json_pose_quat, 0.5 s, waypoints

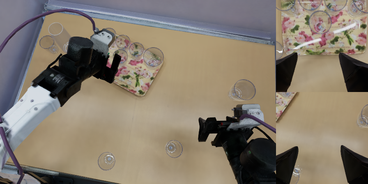R 324 -240 208, 84 17 -52, 20 -98 -1, 83. L 469 145 151, 69 -26 -68, -35 -94 0, 82. Camera 234 -11 757, 24 4 -97, 16 -99 0
{"right": {"position": [0.324, -0.240, 0.208], "rotation": [0.053, -0.867, -0.084, -0.488], "gripper": 0.083}, "left": {"position": [0.469, 0.145, 0.151], "rotation": [0.072, 0.902, -0.161, 0.394], "gripper": 0.082}}

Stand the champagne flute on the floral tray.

{"right": {"rotation": [0.053, -0.868, -0.085, -0.487]}, "left": {"position": [0.427, 0.254, 0.240], "rotation": [0.060, 0.852, -0.105, 0.509], "gripper": 0.083}}
